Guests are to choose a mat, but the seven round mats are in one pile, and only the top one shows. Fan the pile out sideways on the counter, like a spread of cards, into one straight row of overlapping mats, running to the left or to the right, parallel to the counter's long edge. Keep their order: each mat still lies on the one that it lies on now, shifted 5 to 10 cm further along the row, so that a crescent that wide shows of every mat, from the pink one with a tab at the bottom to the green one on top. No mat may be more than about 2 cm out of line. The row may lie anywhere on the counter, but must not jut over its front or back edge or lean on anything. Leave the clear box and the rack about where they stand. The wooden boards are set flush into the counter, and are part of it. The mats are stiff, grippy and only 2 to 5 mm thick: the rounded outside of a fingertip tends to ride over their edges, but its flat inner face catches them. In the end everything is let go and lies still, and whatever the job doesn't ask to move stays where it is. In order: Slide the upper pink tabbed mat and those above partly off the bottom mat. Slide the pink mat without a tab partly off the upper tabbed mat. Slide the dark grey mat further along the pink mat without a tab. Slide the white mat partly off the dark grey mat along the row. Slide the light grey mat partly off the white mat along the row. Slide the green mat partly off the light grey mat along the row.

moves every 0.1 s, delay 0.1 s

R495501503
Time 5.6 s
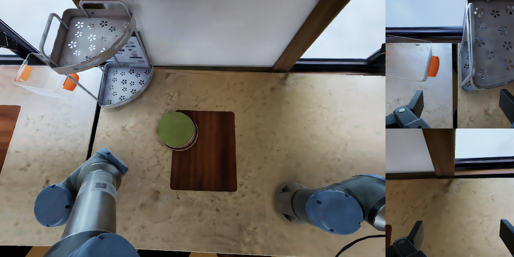C573 R618584322502588548600500496088 L384584326499589546600501499088

R482505513497499501500
R462512527494499503500
R439519539490499504500
R415528545488499504500
R394537545485498502500
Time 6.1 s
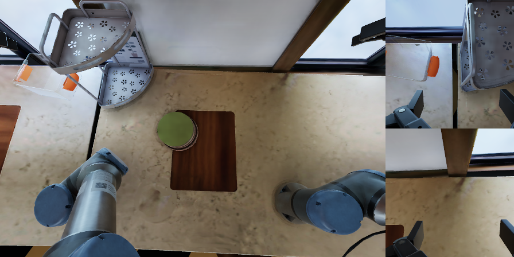C573 R606588330499590543600502497088 L384584326499589546600501499088

R375548538484498501500
R358559527483499498500
R405541512489500498500
R400548501489500496500
R386560487489501495500
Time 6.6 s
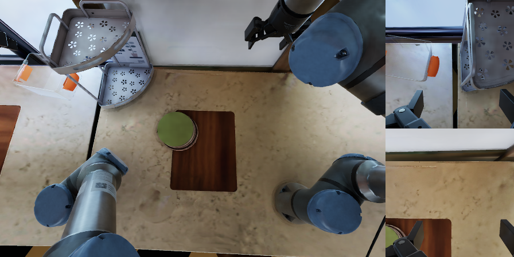C573 R551610346499598519600502498088 L384584326499589546600501499088

R398554488491500495500
R403557475492500493500
R398567460492500491500
R408561463493500492500
R423560456495501492500
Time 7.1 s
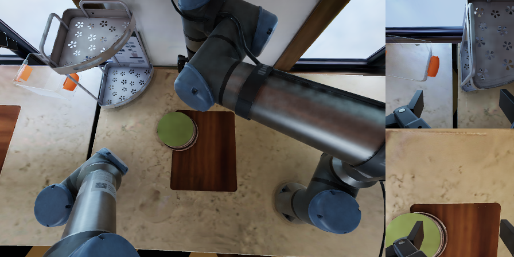C573 R502638335510599505600490499088 L384584326499589546600501499088

R425563447497501491500
R434557451497501492500
R449550454498500492500
R457547455499500493500
R452555446499500492500
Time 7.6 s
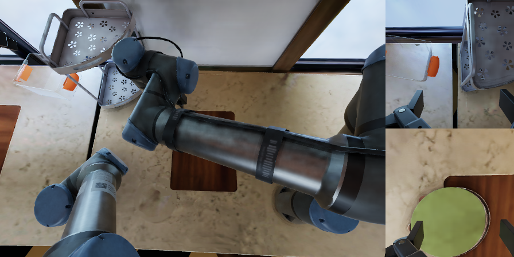C573 R475662315522598500598478498088 L384584326499589546600501499088

R474534466500500495500
R488515485
R497503496
hold
hold
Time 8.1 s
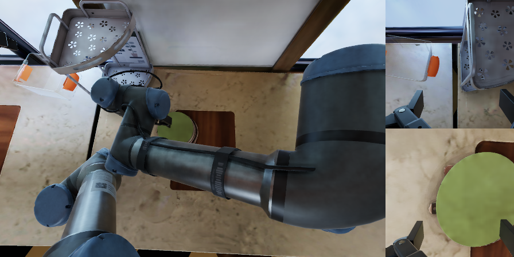C573 R465674303528596499596472499088 L384584326499589546600501499088

hold
R501515502500501499500
R503541504500503497500
R506553505500504496500
R505535503500502497500
R502511501
hold
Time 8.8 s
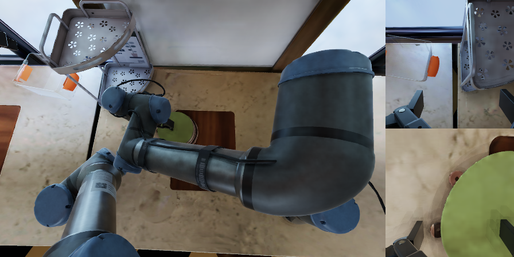C573 R466688304531595498595469496088 L384584326499589546600501499088

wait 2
R500501500
R500502500
R500503500
R500503500
R500503500
R501502500
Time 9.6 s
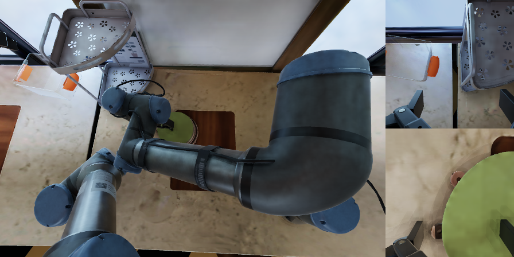C573 R466688304531595499595469496088 L384584326499589546600501499088

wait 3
R501498500
R500496499
R502496499500500501500
R501497500
R503499500500501503500
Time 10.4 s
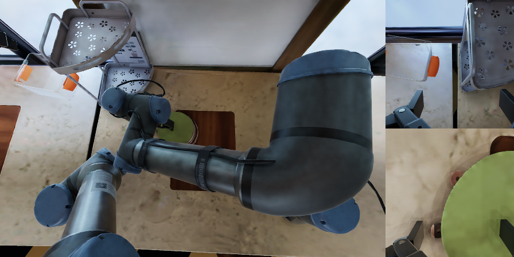C573 R466688304531595499595469496088 L384584326499589546600501499088

R503500500
R503500500
R502500500500500502500
R503500500
R504500500
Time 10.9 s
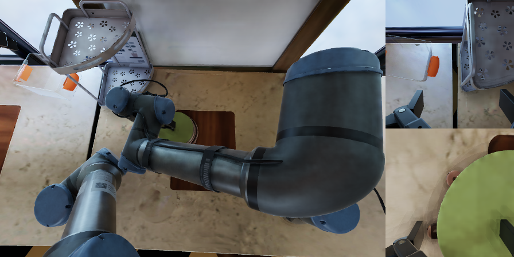C573 R467688304528596499596472495088 L384584326499589546600501499088

R503499500500500502500
R503499501
R503500500500500503500
R503500500
R503500500
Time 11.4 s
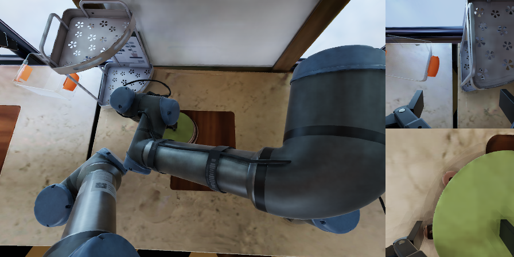C573 R468689304525597499597475496088 L384584326499589546600501499088

hold
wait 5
R504500500
R508500499
R507500500
R507500500
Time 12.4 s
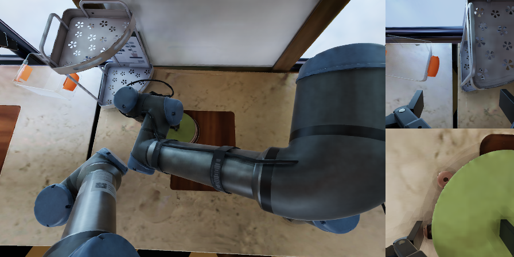C573 R471688304525597498597475496088 L384584326499589546600501499088

R508500500
R511500499
R511500500
R511500500
R511500500
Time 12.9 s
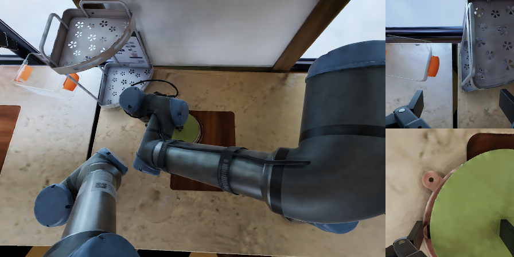C573 R475688304525597498597475496088 L384584326499589546600501499088

R511500500
R511500500
R508500500
R507500500
R508500500
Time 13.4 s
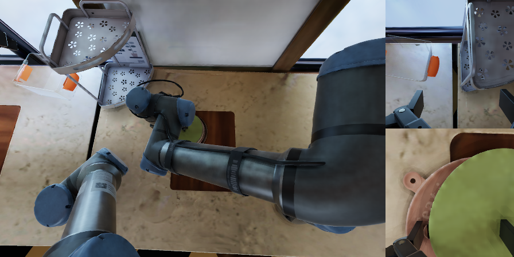C573 R479688303525597498597475496088 L384584326499589546600501499088

R511500500
R511500500
R511501500
R511501500
R508500500
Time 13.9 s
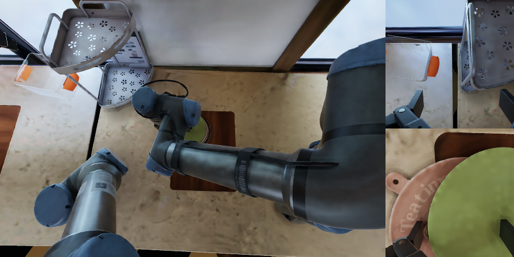C573 R484688303525597498597475496088 L384584326499589546600501499088

R502499501500500502500
R497499501501500504500
R497499501501500505500
R499499500500500505500
R504499500500500503500
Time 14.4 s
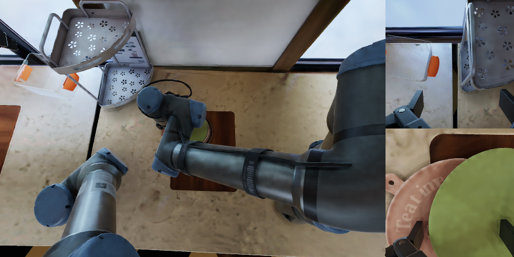C573 R485688304520598499598480495088 L384584326499589546600501499088

R508500500
R510500500
R510500500
R510500500
R508500500
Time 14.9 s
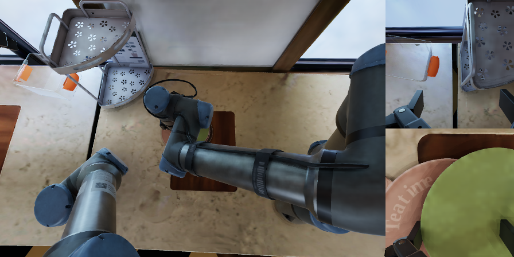C573 R488688303518598499598482495088 L384584326499589546600501499088

R509500500
R509500500
R511500500
R511500500
R512500499
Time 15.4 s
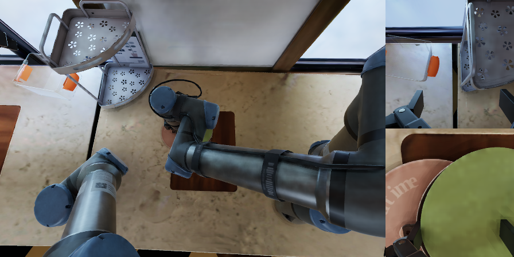C573 R493688303518598499598482495088 L384584326499589546600501499088

R511500500
R508500500
R508501500
R509501500
R511500500
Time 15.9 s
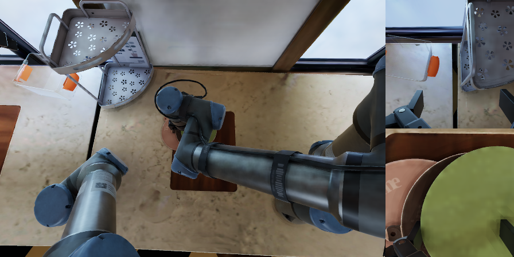C573 R497688303518598499598482495088 L384584326499589546600501499088

R512500500
R509500500
R509501500500500501500
R509500500500500502500
R511501499500500503500
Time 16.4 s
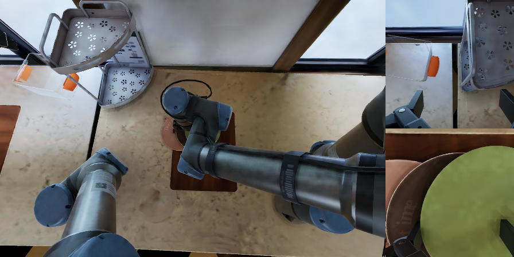C573 R501688303518598499598482495088 L384584326499589546600501499088

R509500500
R509501500500500502500
R509500500500500502500
R509501499500500503500
R508500499
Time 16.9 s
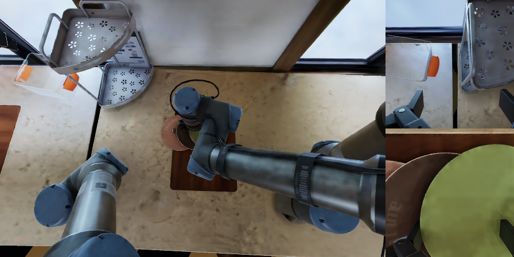C573 R505688303514599499599486495088 L384584326499589546600501499088

R505501500
R505500500500500502500
R505500500
R506500500
R505500500500500501500
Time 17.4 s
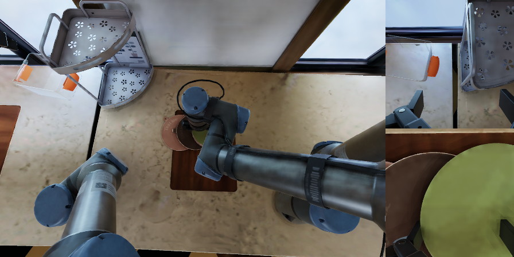C573 R509688302511599499599489495088 L384584326499589546600501499088

R503500500
R503500500501500502500
R503500500
R504500500
R503500500
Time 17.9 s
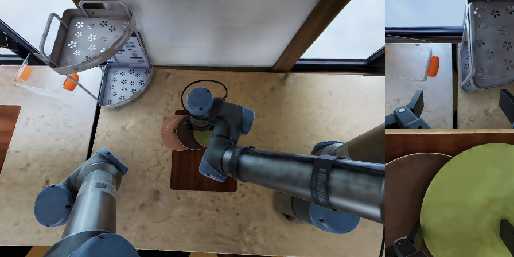C573 R510688302509600500599491495088 L384584326499589546600501499088

R503500500
R503500500
R503500500
R503500500
R503500500500500501500
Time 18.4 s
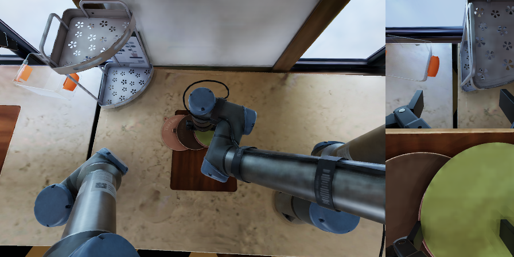C573 R512688302509600500599491495088 L384584326499589546600501499088

R503500500
R502500500
R502500500
R502500500
R502500500
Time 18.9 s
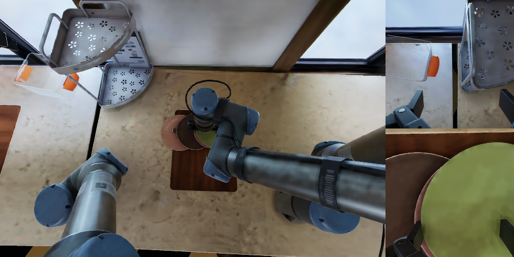C573 R513688302508600500600492495088 L384584326499589546600501499088

R502500500
R503500500
R502501500
hold
hold
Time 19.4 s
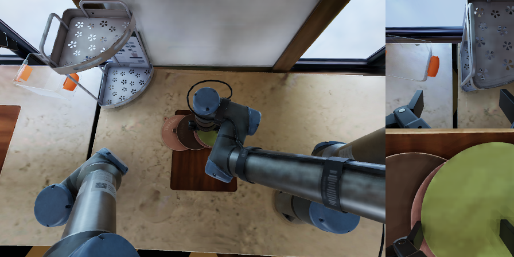C573 R514687302508600500600492495088 L384584326499589546600501499088

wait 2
R499500503
R499500506
R499501506
R499501503
R501501501
R502501500
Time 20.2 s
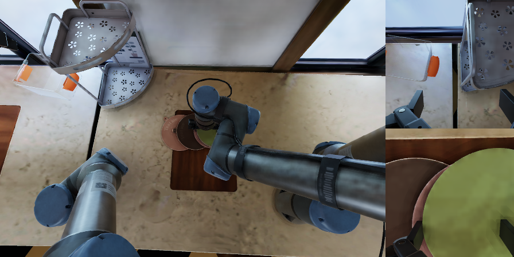C573 R514688303508600500600492495088 L384584326499589546600501499088

R505501500
R508500500
R511501500
R512501500
R508501500
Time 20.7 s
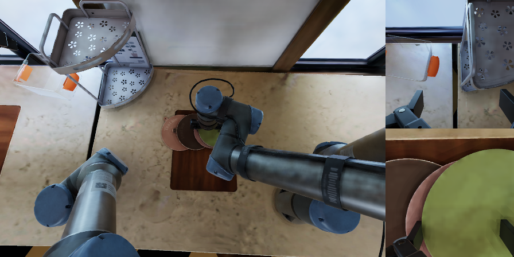C573 R516688304508600500600492495088 L384584326499589546600501499088

R509501499
R510501499
R513501499
R513502500
R512502500
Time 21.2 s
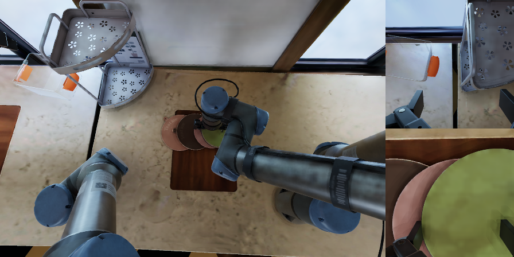C573 R519688303507600500600493495088 L384584326499589546600501499088

R511502499
R511502499
R500500500
R500500500
R494499500
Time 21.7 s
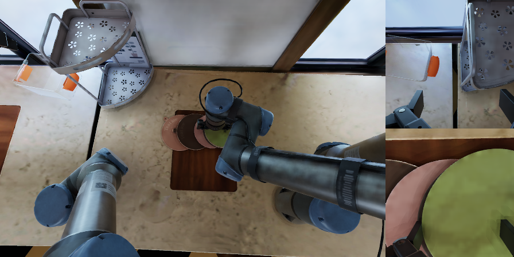C573 R522688303508600500600492495088 L384584326499589546600501499088

R498497499
R491497500
R492497500
R495499501
hold
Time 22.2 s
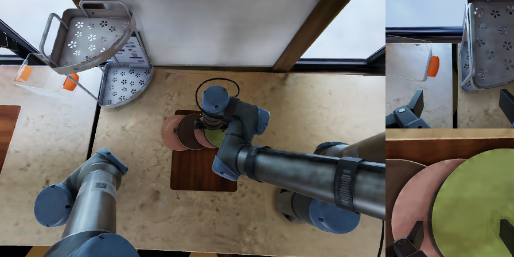C573 R520687303508600500600492495088 L384584326499589546600501499088

hold
R497500501
R492499504500500498500
R490499505
R493499503
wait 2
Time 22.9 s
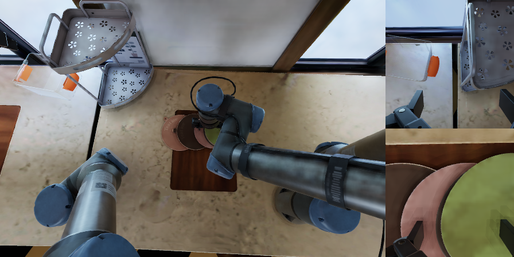C573 R518687304510600500599490495088 L384584326499589546600501499088

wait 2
R501501500
R501502500
R502502500500500501500
R502502500
R503502500500500502500
R502502500
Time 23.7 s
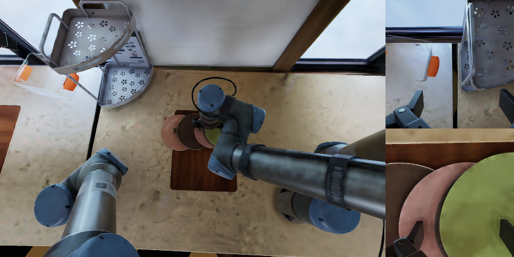C573 R518687304509600500599491495088 L384584326499589546600501499088

R503501500
R502501500
R503500500
R503501500
R503501500
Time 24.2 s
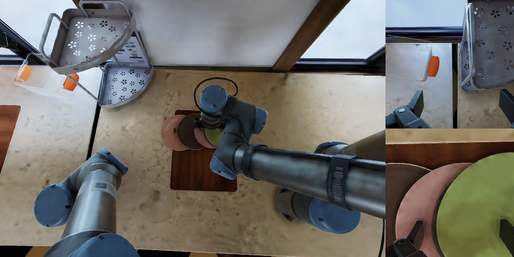C573 R519688304508600500600492495088 L384584326499589546600501499088

R503501500
R502500500
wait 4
R502500500
R503501500
R506501500
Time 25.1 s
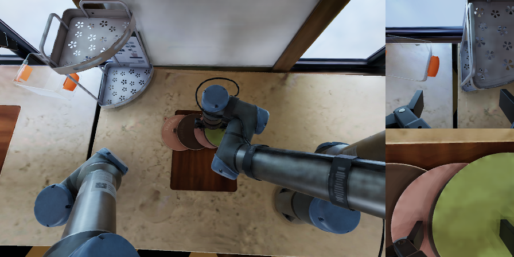C573 R520688304508600500600492495088 L384584326499589546600501499088

R507501500
R509501500
R508501500
R508501500
R508501499
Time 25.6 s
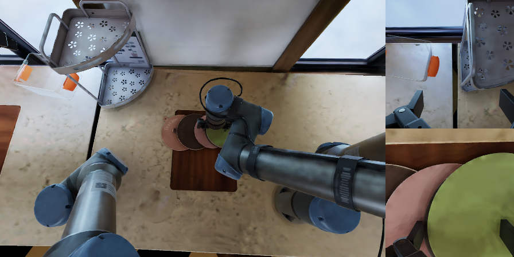C573 R523688304508600500600492495088 L384584326499589546600501499088

R507501499
R507501500
R506501500
R506501500
R504500500
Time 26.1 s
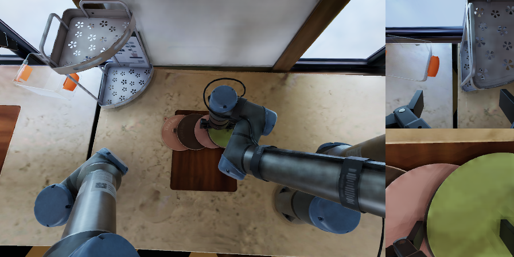C573 R526689304508600500600492495088 L384584326499589546600501499088

R504500500
R504500500
R504501500
R503501500
R503501500
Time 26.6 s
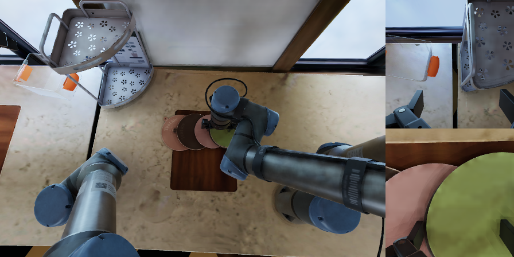C573 R527689304508600500600492495088 L384584326499589546600501499088

R504500500
R504500500
R504501500
R503501500
R503501500
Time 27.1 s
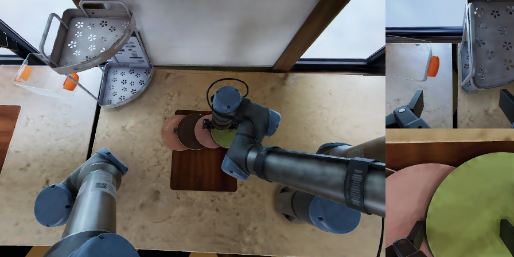C573 R529689304508600500600492495088 L384584326499589546600501499088

R501500500500500502500
R499499501500500504500
R498499501500500503500
hold
hold
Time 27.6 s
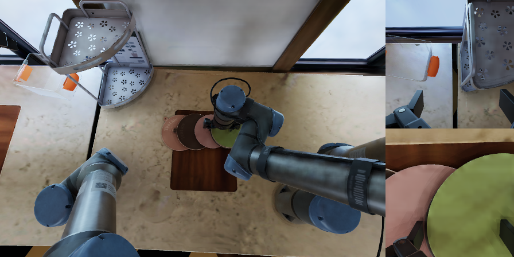C573 R529689304504600500600496495088 L384584326499589546600501499088

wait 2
R499499501
R500499501500501500500
R502499500
R504500500
R506500500
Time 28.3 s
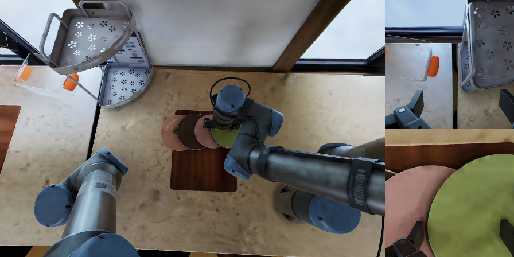C573 R529688304505600500600495495088 L384584326499589546600501499088

R507500500
R509500499
R511501499
R512501499
R512501500
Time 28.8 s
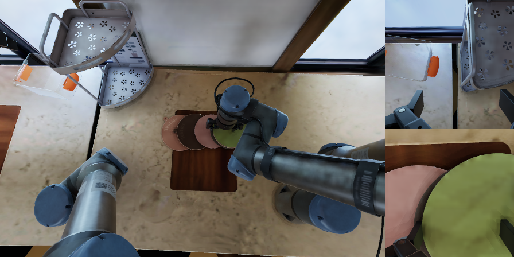C573 R532689304505600500600495494088 L384584326499589546600501499088

R512500500
R511501500
R511501499
R511501499
R512501499
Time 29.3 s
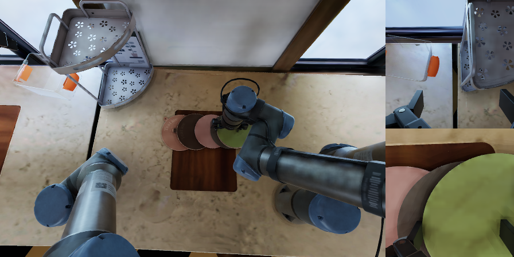C573 R536689304504600500600496494088 L384584326499589546600501499088

R512501499
R512501499
R512501499
R512501500
R512501499
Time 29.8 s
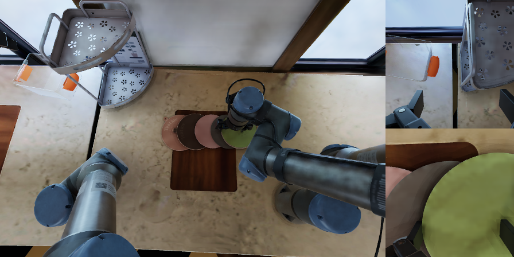C573 R541689304504600500600496494088 L384584326499589546600501499088

R513501499
R512501499
R512501499
R512501499
R509499500
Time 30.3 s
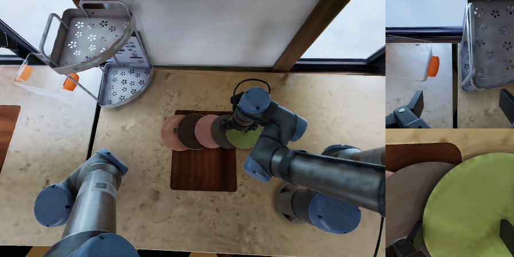C573 R547690303504600500600496494088 L384584326499589546600501499088

R505498501
R503498500
R503499500
R505500500
R508500500
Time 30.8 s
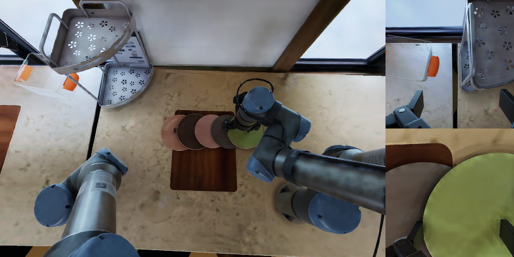C573 R549689303504600500600496494088 L384584326499589546600501499088

R510500500
R512501499
R508501499
R508501499
R510501499
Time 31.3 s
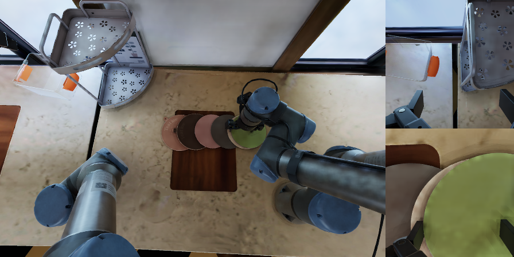C573 R552689303504600500600496494088 L384584326499589546600501499088

R513501499
R510501499
R509501499
R510501499
R513501499
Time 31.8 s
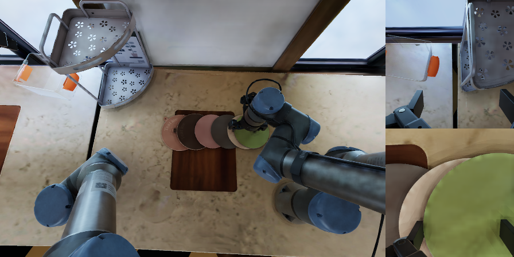C573 R556689303504600500600496494088 L384584326499589546600501499088

R510501499
R509501499
R510501499
R513501499
R510501499
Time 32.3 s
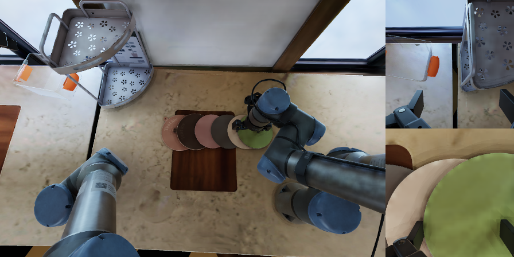C573 R560690303504600500600496494088 L384584326499589546600501499088

R510501499
R510501498
R513501498
R509501499
R505500500500500502500
